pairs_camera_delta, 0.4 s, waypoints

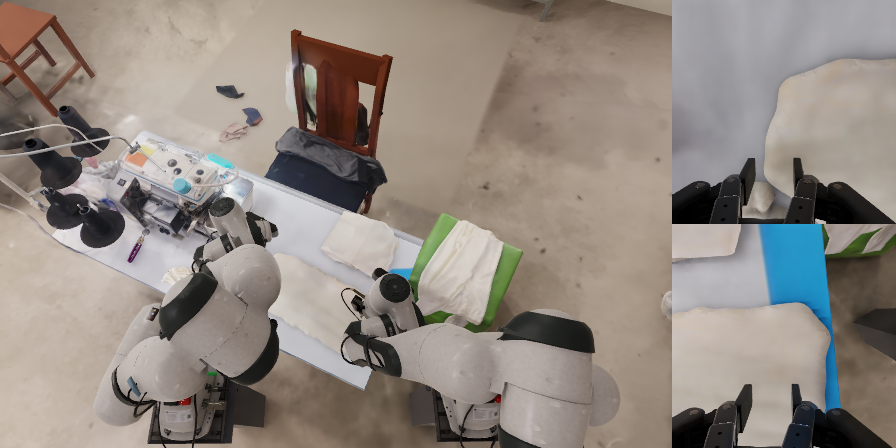R 98 279 1217, -9 40 91, 83 53 -15, 38. L -253 137 1340, 11 52 85, 83 42 -36, 38. Camera 1288, -2 -46 -89

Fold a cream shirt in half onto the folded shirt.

R: position x=+0 y=+1 z=+0 rotation rx=-0.2 ry=+0.0 rz=+0.0 grip=-1 | L: position x=+1 y=+3 z=+20 rotation rx=+0.0 ry=+0.2 rz=+0.5 grip=+1
